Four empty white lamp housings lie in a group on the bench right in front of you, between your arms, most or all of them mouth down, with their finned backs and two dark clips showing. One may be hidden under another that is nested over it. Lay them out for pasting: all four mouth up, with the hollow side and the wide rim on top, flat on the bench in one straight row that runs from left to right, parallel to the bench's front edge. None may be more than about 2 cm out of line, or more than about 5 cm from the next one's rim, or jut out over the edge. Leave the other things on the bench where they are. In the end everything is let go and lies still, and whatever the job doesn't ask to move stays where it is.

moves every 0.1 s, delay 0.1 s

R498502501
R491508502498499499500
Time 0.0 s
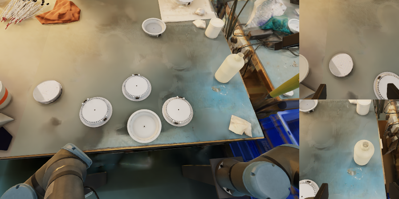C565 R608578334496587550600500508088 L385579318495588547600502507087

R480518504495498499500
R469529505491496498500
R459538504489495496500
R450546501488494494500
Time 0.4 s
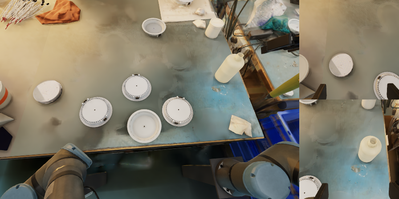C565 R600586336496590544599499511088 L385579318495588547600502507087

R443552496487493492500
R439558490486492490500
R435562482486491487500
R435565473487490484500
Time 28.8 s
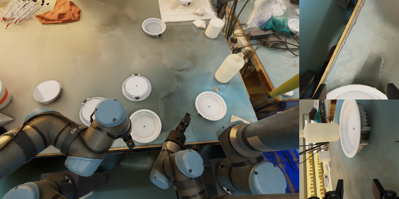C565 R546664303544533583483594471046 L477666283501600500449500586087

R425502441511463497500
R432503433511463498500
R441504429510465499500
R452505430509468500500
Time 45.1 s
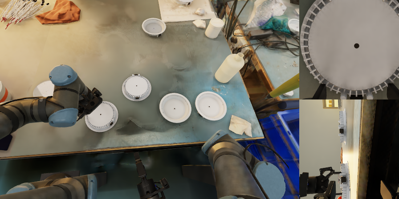C565 R489680265467510594503599490068 L432679320500600501437500422087

R498499505 L513500489
R499499502 L514500489
L514501489
L514501488
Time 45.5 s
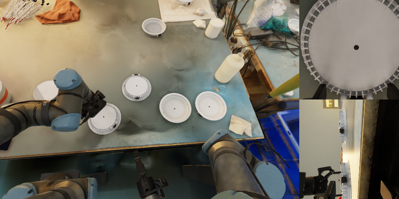C565 R489680267467510594503599490068 L436678316500600501437501422087

R500500500 L500500500
L500500500
L489500508
L494501506
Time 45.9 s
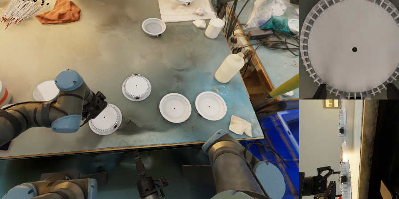C565 R488680267467510594503599490068 L436678316500600501437500422087

L497500503
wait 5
L497499502
L494497505
L493503507
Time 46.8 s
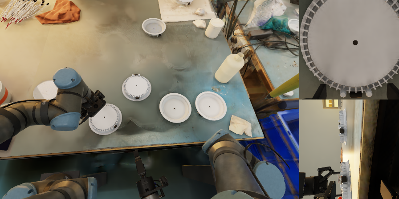C565 R489680267467510594503599490068 L435678317500600500437500422087

L495509506
L496515506500501500500
L497515505
L498511503
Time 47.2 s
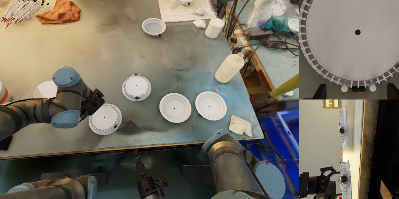C565 R489680267467510594503599490068 L433681320500600501437500423087

L504504497
L508498492
L512495490
L512494489
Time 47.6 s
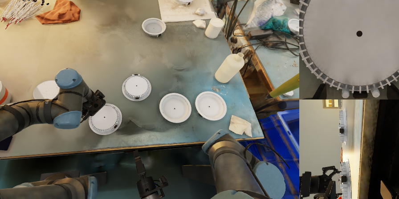C565 R489680267467510594503599490068 L434682319500600500437500423087

L513495489
L512495489500501500500
L512495490
L512495489
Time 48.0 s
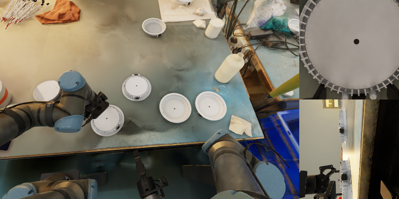C565 R488680267467510594503599490068 L439680316500600501436500423087

L512495489
L512495489
L511495490
L504495496
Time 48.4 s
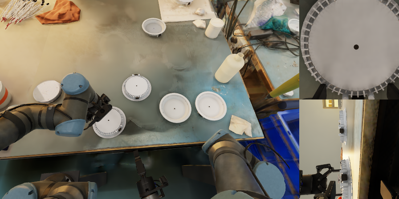C565 R488680267467510594503599490068 L443678312500600501436500423087

L497494502
L493501505
L493508505
L494515505
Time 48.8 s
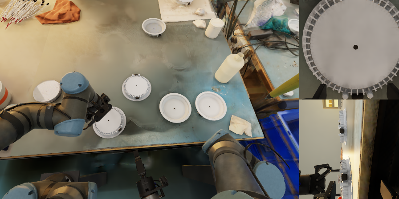C565 R488680267467510594503599490068 L442677312500600501436500423087

L494515504
L494515504
L501508498
L508501493
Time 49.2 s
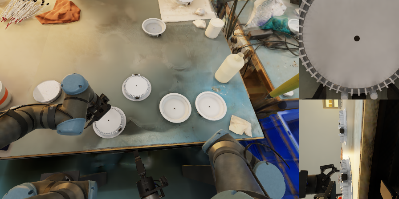C565 R488680267467510594503599490068 L440682314500600501436500423087

L500500500
L500500500
L496498501
L493501505
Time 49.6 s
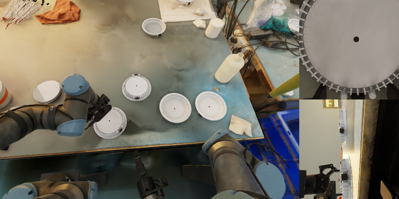C565 R488680267467510594503599490068 L441681314500600501436500423087

L496501503
L497501502
hold
hold
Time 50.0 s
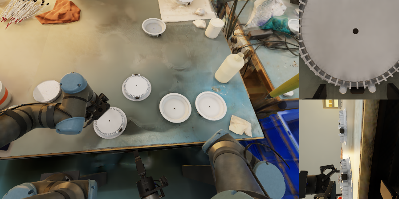C565 R488680267467510594503599490068 L439681315500600500436500423087

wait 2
L505498497
L510496494
L513495491
L512495491
L512495491
L513495491500501500500
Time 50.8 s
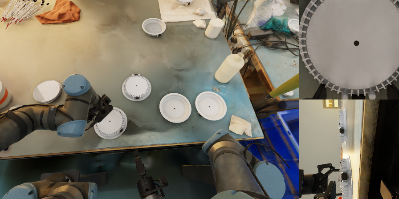C565 R488680267467510594503599490068 L443679312500600501436501423087

L513495490
L512495491
L504496497
L495496504500501500500
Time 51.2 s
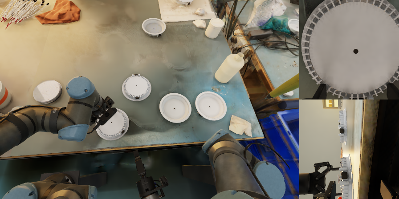C565 R488680267467510594503599490068 L448678309500600501435501424087

L491502508
L493508506
L495514505
L495515504
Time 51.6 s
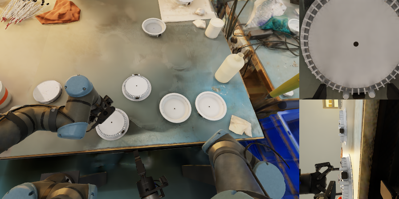C565 R488680267467510594503599490068 L445679311500600501434501424087

L495514504
L500500500
L500500500
L504489496
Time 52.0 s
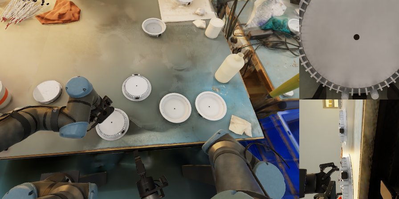C565 R488680267467510594503599490068 L444682312500600501435501424087

L504492498
L502496500
hold
hold
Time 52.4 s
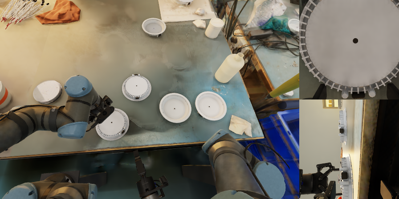C565 R488680267467510594503599490068 L445679311500600501434501424087

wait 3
L497504503
L495507506
L492510509
L492510509500501500500
L492509508
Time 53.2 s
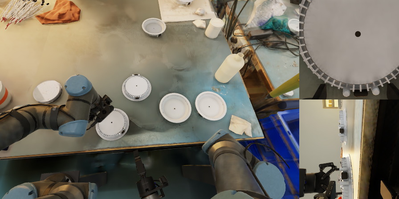C565 R488680267467510594503599490068 L443682313500600501434501425087

L497503504
L501498500
L506495496
L508495493
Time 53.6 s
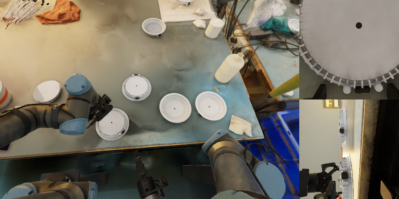C565 R488680267467510594503599490068 L442683314500600500434500425087

L510495491
L510495490
L507497493
L507497493
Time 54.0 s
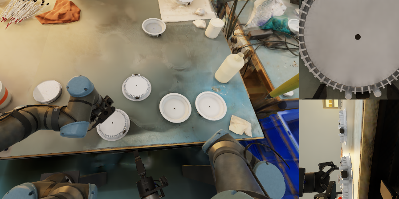C565 R488680267467510594503599490068 L446681312500600501434501425087

L507497493
L509496491
L507497493
L506497493
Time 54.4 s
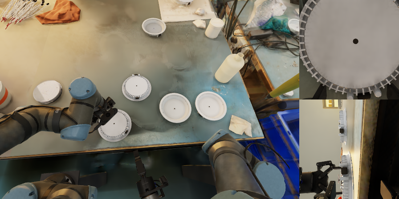C565 R488680267467510594503599490068 L448680309500600501434501425087

L505497494
L505497494
L505498495
L505499495
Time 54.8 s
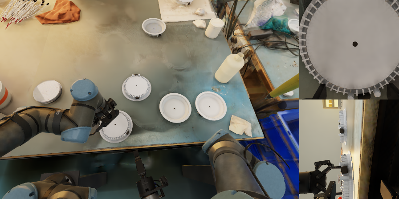C565 R488680267467510594503599490068 L450679307500600501434501425087

L504499495
L504499495
L503499495
L503499496
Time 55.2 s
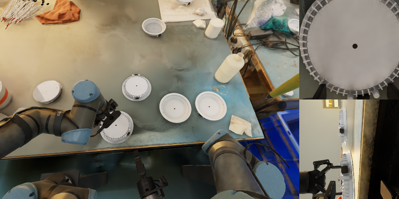C565 R488680267467510594503599490068 L452678306500600501434501425087

L502499496
L502499497
L500494500
L498490502
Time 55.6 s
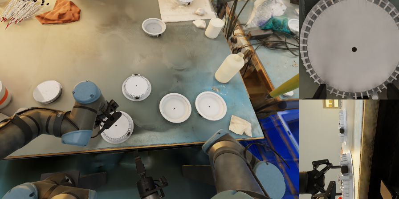C565 R488680267467510594503599490068 L453678305500600501434501425087

L497491503
L498496501
hold
hold
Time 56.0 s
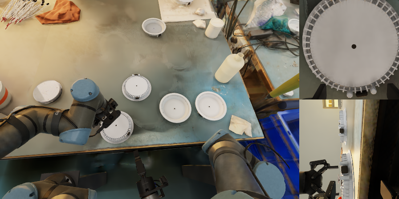C565 R488680267467510594503599490068 L452675306500600501434501425087

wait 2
L498504503500502500500
L496508506
L494512508500502500500
L494512508499502500500
L494512508
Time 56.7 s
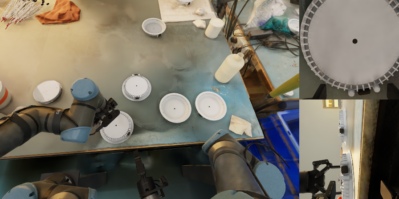C565 R488680267467510594503599490068 L451678308500600501432501427087

L495511509500502500500
L495511509
L494511509
L497506504
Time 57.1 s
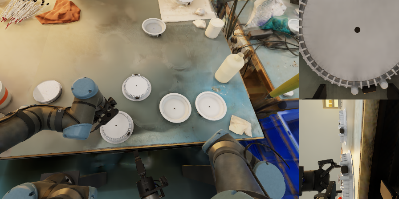C565 R488680267467510594503599490068 L449682311500600501431501428087

L500500501
L506496495
L509495492
L512495490
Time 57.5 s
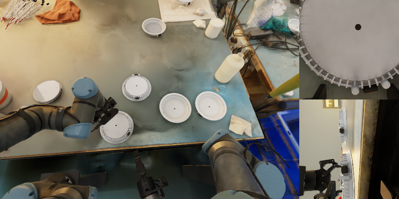C565 R488680267467510594503599490068 L449683311500600500431500428087

L511495490
L507497494
L506497493
L507497493
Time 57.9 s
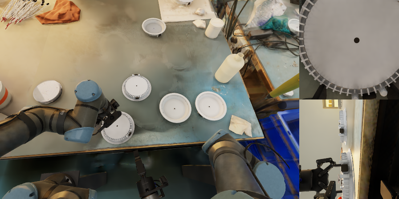C565 R488680267467510594503599490068 L453681308500600501431500428087

L509496491
L508497493
L507497493
L506497494
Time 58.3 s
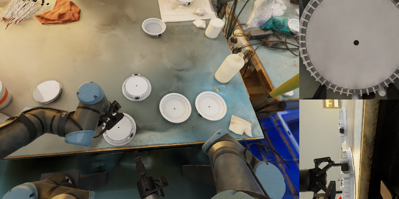C565 R488680267467510594503599490068 L455680305500600501431501428087

L506497494
L505498495
L505498495
L504498496
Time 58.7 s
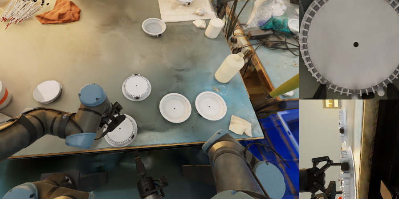C565 R488680267467510594503599490068 L457679303500600501431500428087

L504499496
L503499496
L503499496
L503499496
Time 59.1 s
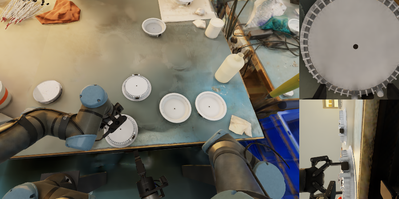C565 R488680267467510594503599490068 L459678302500600501431500428087

L503499498
L501494500
L498490502
L498491503
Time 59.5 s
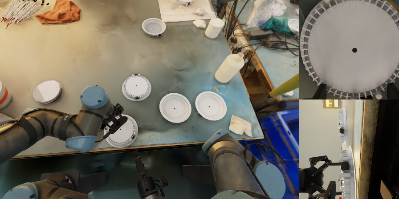C565 R488680267467510594503599490068 L459677301500600500431500428087

L499496502
hold
hold
L498503504
L496508507500501500500
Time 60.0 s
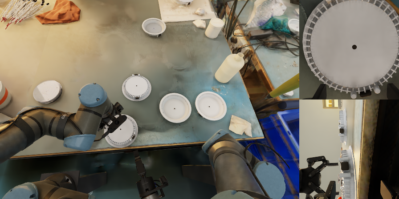C565 R489680267467510594503599490068 L459676301500600500431500428087

L494511509
L494512508500502500500
L493512507
L493512507500502500500
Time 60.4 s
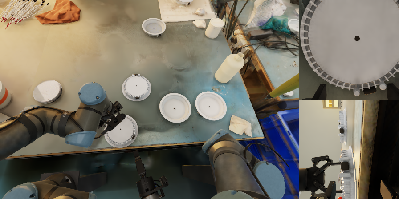C565 R489680267467510594503599490068 L457679305500600501429501429087

L494512507
L494512508
L497506504
L500500500
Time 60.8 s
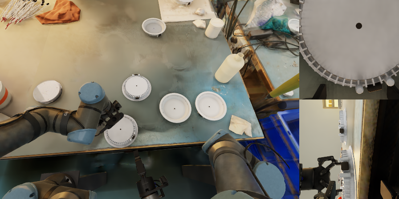C565 R489680267467510594503599490068 L455683307500600501429501430087

L505496494
L508495492
L510494490
L510495490
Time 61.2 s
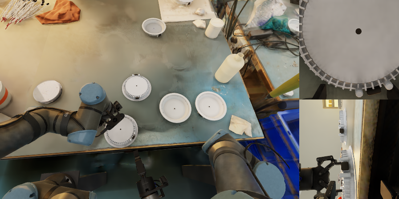C565 R489680267467510594503599490068 L456682306500600501429501430087

L506497493
L505497494
L505497494
L507497493
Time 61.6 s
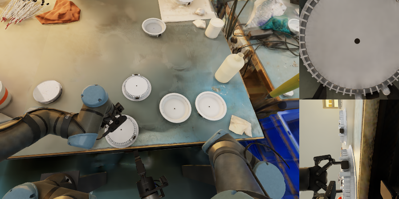C565 R489680267467510594503599490068 L459680303500600501429501430087

L506497494
L505497494
L505497494
L505498495
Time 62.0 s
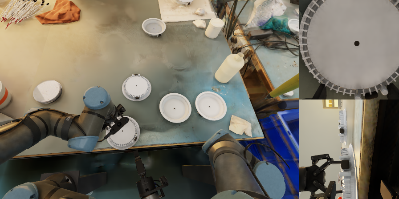C565 R489680267467510594503599490068 L461679301500600501429501430087

L504498495
L504498496
L503498496
L503499496
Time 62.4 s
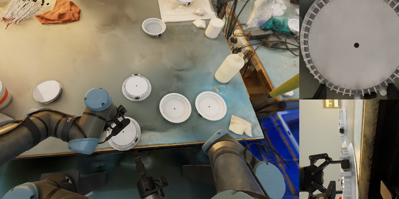C565 R489680267467510594503599490068 L462678299500600501429501430087

L503499497
L503499497
L502499497
L500494500
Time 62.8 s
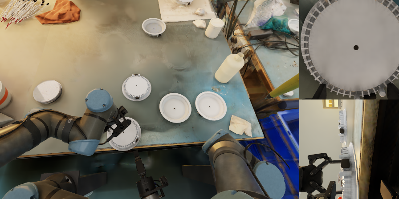C565 R489680267467510594503599490068 L463678298500600501429500430087

L498490502
L498491503
L499496502
hold
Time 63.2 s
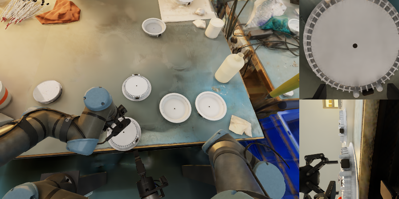C565 R488680267467510594503599490068 L463675299500600500429500430087

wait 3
L498504503
L496508505500501500500
L494512507
L494512506
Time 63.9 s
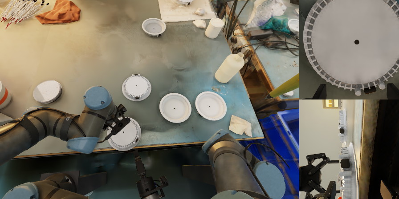C565 R488680267467510594503599490068 L462677300500600501428501430087

L494512507500501500500
L494512507
L494512507
L494512506
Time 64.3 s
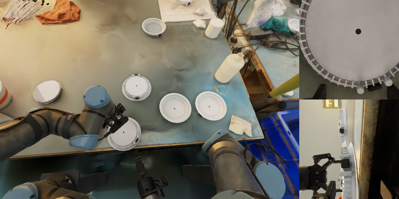C565 R488680267467510594503599490068 L460681303500600501427501431087

L497506502
L500501499
L506496494
L509495491
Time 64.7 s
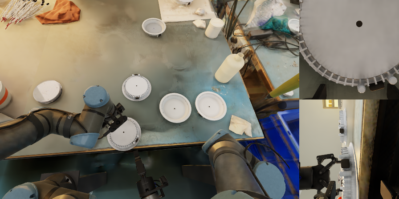C565 R488680267467510594503599490068 L459683304500600501427501431087

L511494489
L509494490
L506496493
L505497493
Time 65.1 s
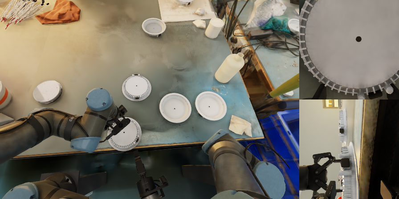C565 R488680267467510594503599490068 L463681301500600501427501431087

L506497493
L507497492
L506497493
L505497494
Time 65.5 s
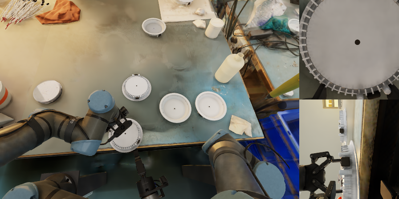C565 R488680267467510594503599490068 L465680298500600501427501431087

L505497494
L505497494
L505498495
L504498496
